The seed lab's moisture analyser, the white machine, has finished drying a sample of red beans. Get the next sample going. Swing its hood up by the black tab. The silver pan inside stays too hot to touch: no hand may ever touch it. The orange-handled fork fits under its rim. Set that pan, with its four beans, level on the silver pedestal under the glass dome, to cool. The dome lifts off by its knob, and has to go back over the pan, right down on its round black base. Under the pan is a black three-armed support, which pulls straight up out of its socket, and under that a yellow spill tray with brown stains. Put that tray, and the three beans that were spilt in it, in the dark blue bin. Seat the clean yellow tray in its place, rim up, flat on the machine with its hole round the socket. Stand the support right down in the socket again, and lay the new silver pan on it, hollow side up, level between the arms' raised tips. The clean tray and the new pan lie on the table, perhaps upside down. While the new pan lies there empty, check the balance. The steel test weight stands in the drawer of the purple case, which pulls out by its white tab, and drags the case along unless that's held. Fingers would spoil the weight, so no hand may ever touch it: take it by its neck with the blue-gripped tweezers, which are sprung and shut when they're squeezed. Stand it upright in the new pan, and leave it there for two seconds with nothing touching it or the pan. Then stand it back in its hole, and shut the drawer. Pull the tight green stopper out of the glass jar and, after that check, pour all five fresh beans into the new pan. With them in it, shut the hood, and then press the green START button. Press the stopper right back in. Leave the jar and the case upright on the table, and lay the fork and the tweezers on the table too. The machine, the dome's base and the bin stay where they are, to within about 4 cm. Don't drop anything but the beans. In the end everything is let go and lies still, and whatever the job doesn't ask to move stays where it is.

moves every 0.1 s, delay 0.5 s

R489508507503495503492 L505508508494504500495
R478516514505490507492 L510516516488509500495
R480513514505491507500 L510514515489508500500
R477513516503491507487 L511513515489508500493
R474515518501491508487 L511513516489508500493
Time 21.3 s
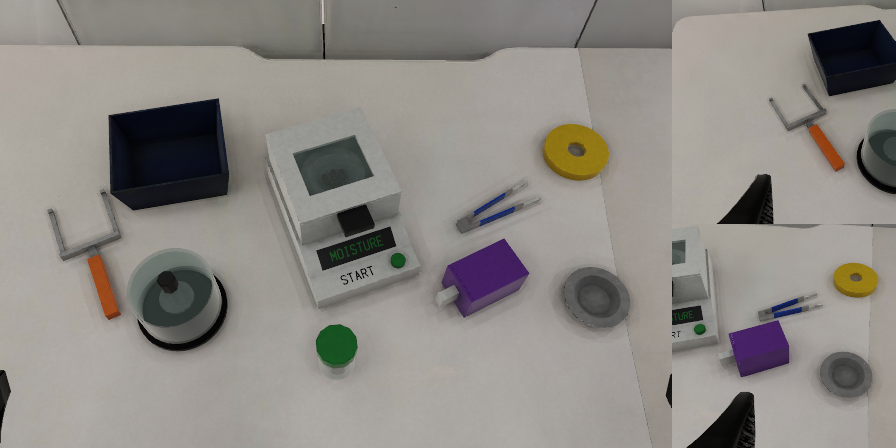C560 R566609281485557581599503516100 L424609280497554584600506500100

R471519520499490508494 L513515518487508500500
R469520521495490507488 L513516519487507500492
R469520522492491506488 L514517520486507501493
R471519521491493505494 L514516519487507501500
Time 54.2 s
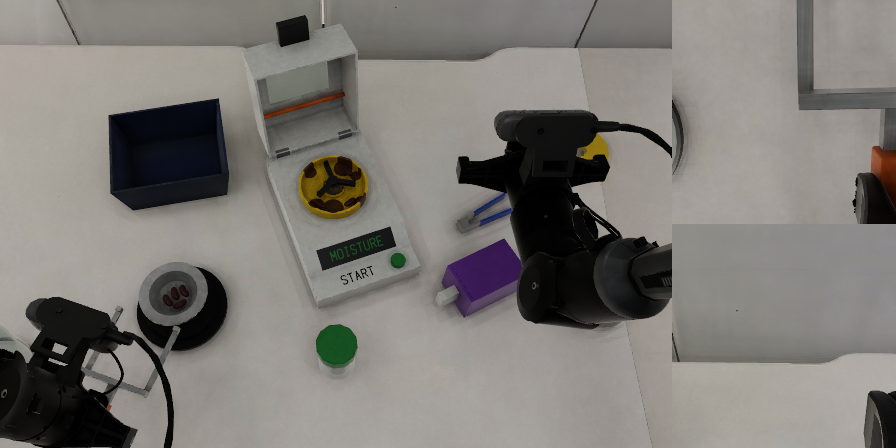C560 R543634358498525597600500502000 L434661283504599510594499467016

L482488535499500501490
L486495529
L487502530499499500490
L487508533
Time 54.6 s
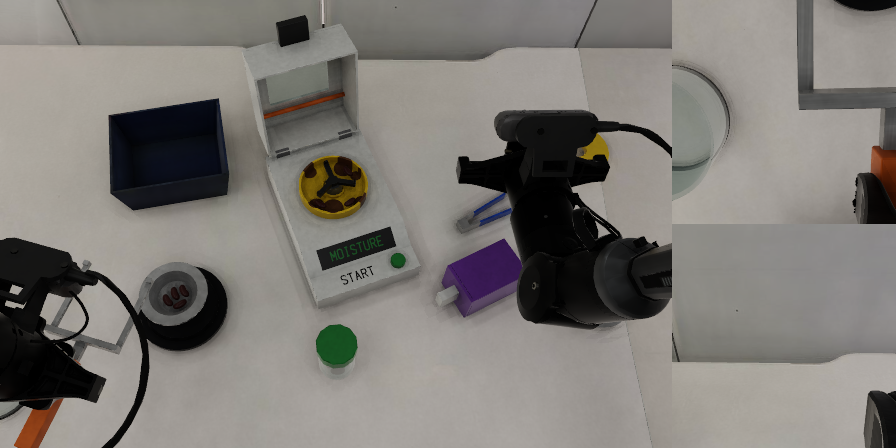C560 R543634358498525597600500502000 L430642291503599510596500471016

L489508530
L490515528501499500490
L490523527501498500490
L492522523
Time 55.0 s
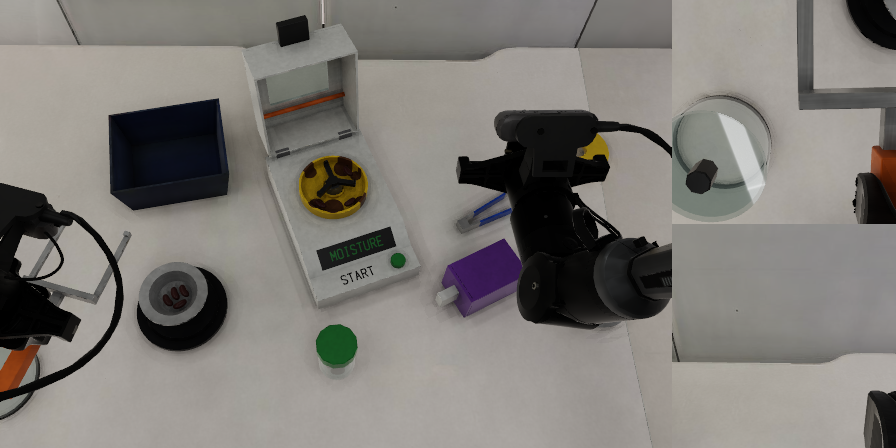C560 R543634358498525597600500502000 L426641300502600508596500471016

L494526520
L495531517502499500490
L495536516
L496539512501498500490
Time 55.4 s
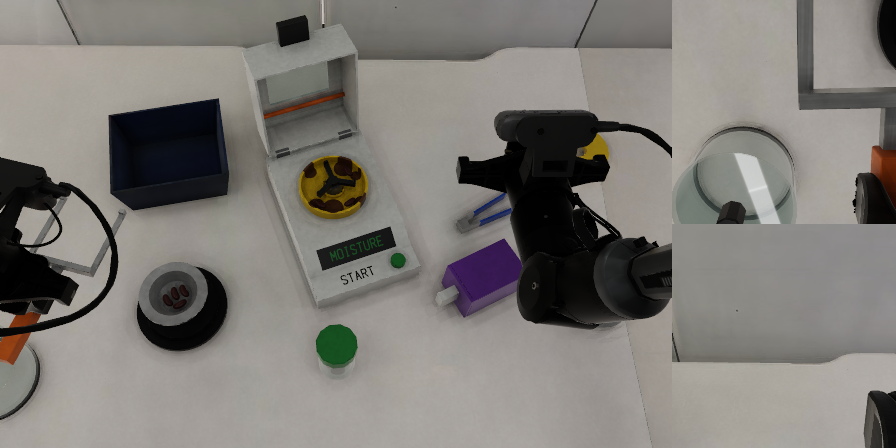C560 R543634358498525597600500502000 L422647309503600506596499473016

L497538509
L497533507
L498522505
L499518504501499501490
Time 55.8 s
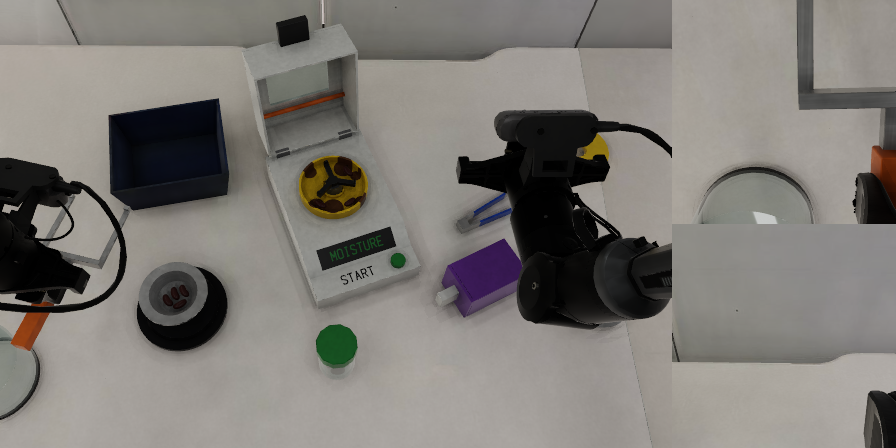C560 R543634358498525597600500502000 L420656315503600507597499474016

L500516502
L500516501
L500514501
L501509500
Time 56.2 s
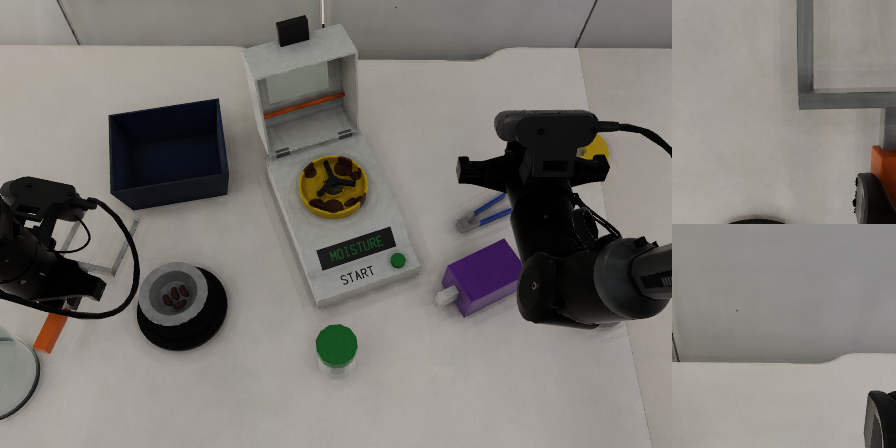C560 R543634358498525597600500502000 L419669318503600508597499476016

L501507500
L501507499
L502509498
L502509498
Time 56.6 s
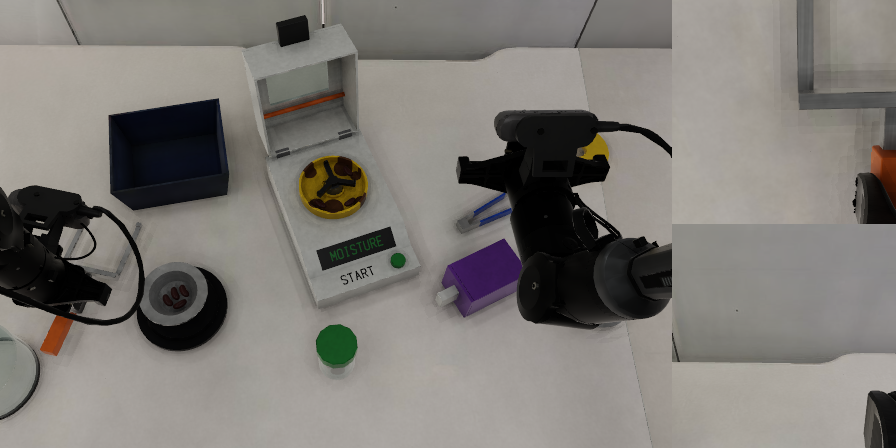C560 R543634358498525597600500502000 L418674319502600509597501477016

L502508499
L502505499
L502502499
L502500499
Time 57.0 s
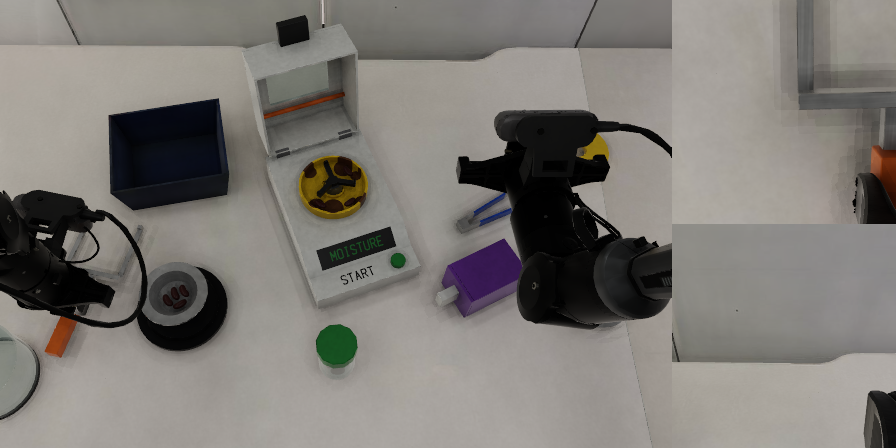C560 R543634358498525597600500502000 L418677319501600509597501477016

L502500498
L502500498
L502500498
L502500499
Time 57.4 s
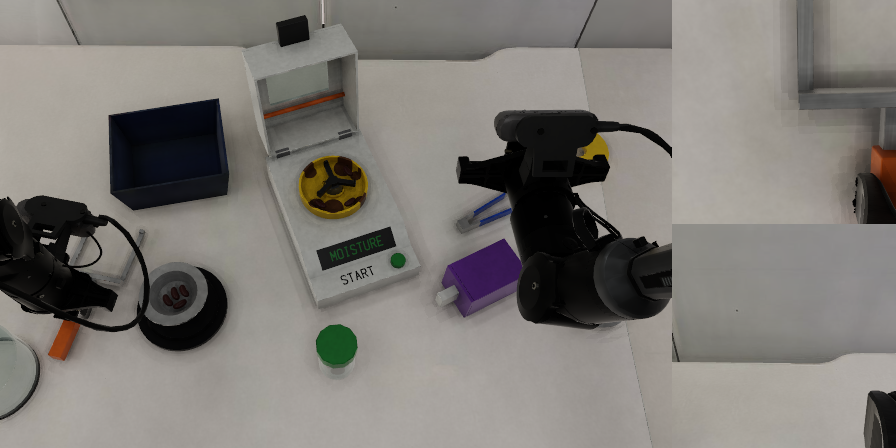C560 R543634358498525597600500502000 L418679319501600509597501478016

hold
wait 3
L500498499499500499529
L500497499499500499529
L500497500500500500522
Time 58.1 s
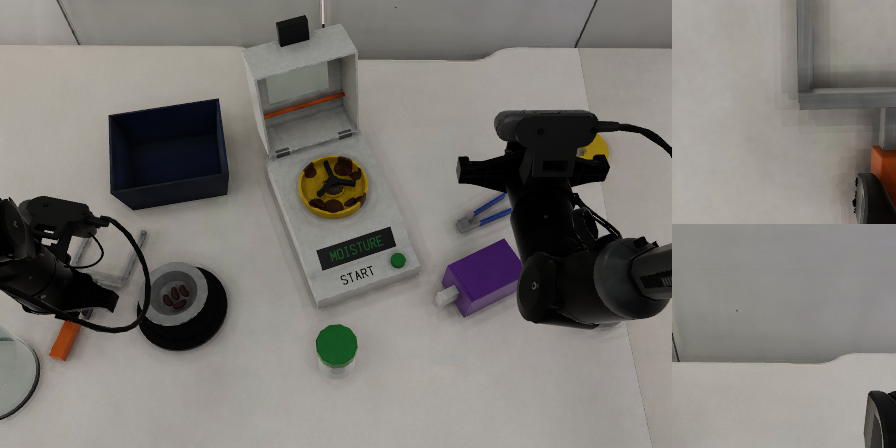C560 R543634358498525597600500502000 L418679319502600509597501477016

L500497501500500500505
L499497502
L499497501
L499484502
L499470502
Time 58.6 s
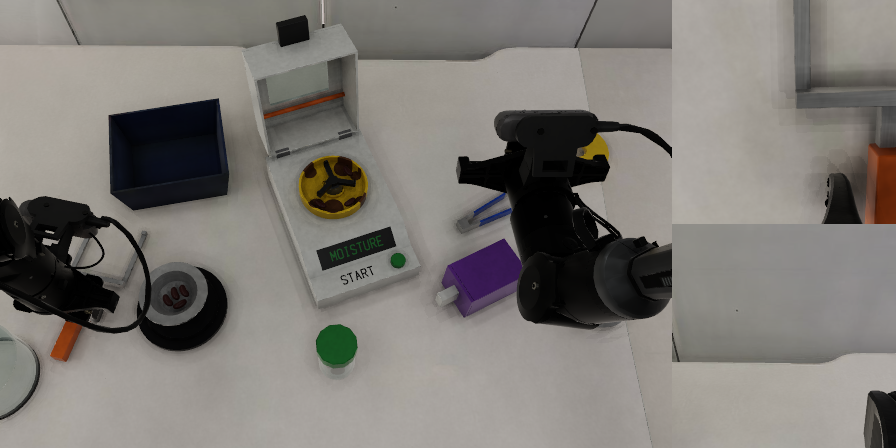C560 R543634358498525597600500502000 L419679319502600508597500476043

L496459498501496500500
L493454494501492501500
L486453485501487501500
L480453479501484501500
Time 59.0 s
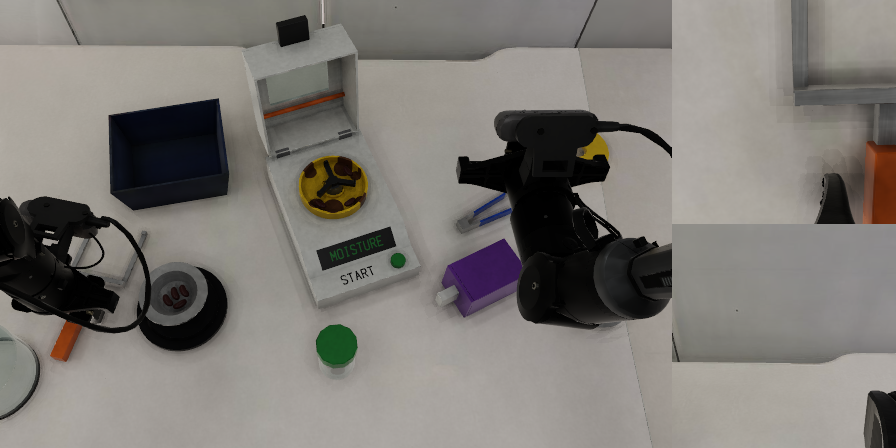C560 R543634358498525597600500502000 L419678318502600508597500476044

L472455470501482501500
L468459461500481500500
L468468460499482500505
L472476464499485500505
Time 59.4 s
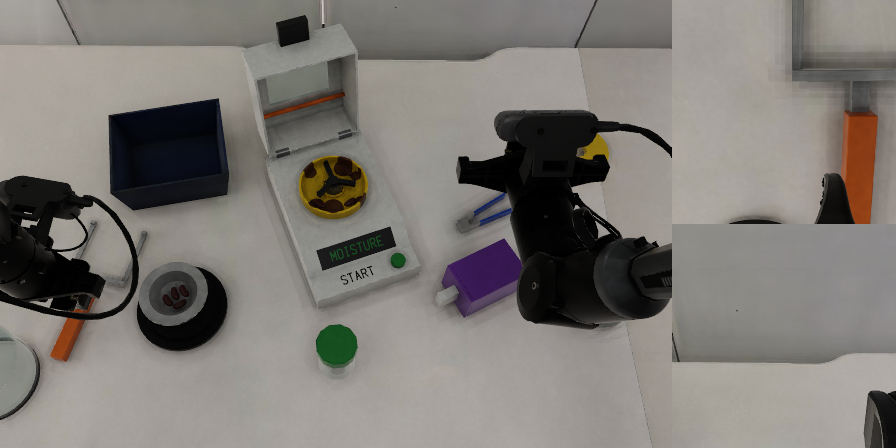C560 R543634358498525597600500502000 L418663317502599510598500482044

L480485474499490500500
L484494480500492500500
L485500482500492500500
L487508485500493500500
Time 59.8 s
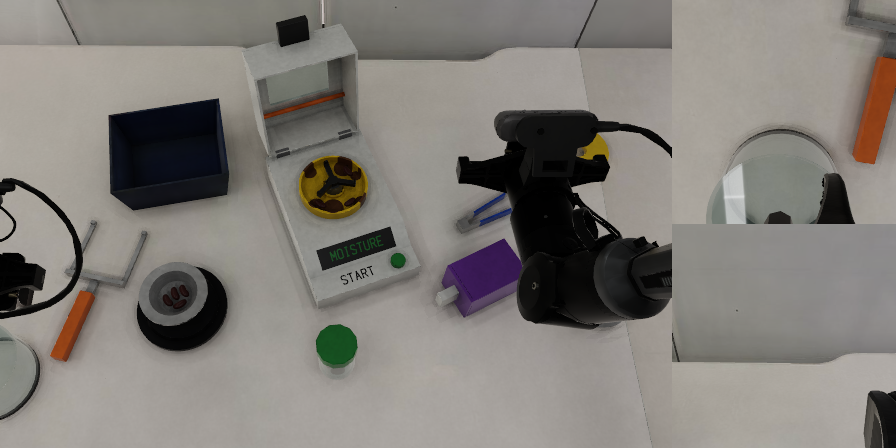C560 R543634358498525597600500502000 L408648307499599513600501504046

L491513490500495500500
L493514496501496500500
L494513498501496500500
L495512500501497500500
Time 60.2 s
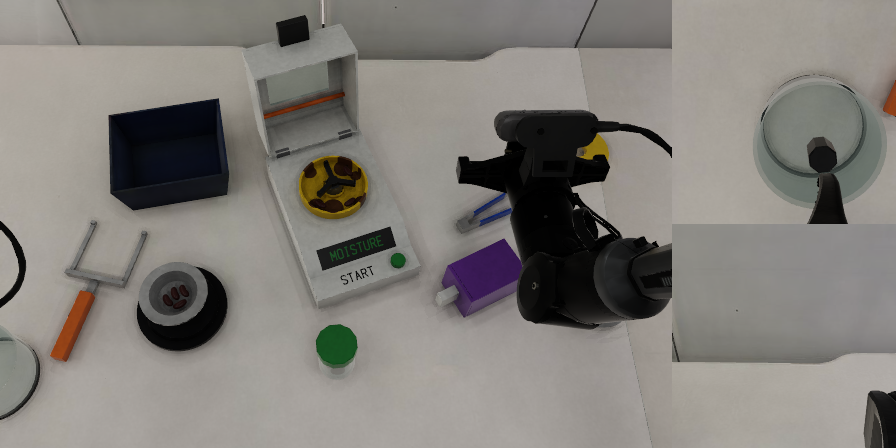C560 R543634358498525597600500502000 L401644300497599512599501516048

L497512501
L498512502
L498511502
L498511502
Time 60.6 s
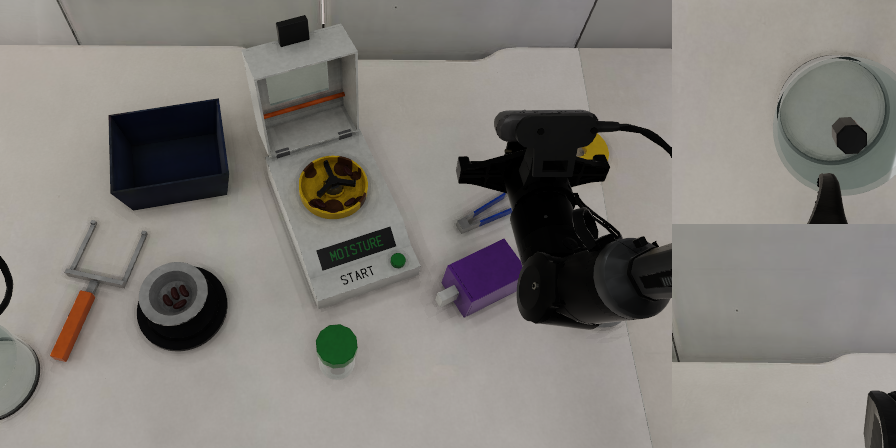C560 R543634358498525597600500502000 L399647297496599512598501520048

L499508501
L499505501
L499503501
L499503501
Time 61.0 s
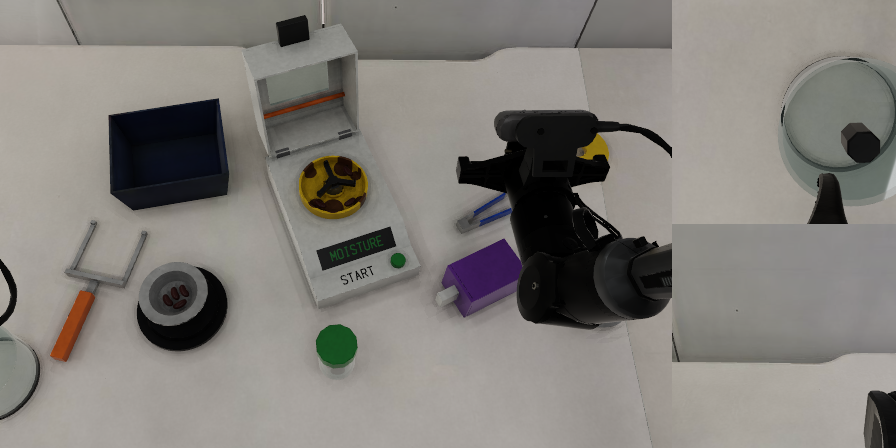C560 R543634358498525597600500502000 L398650297496599512598501522048

L499503501
L499503501
L499502500
hold
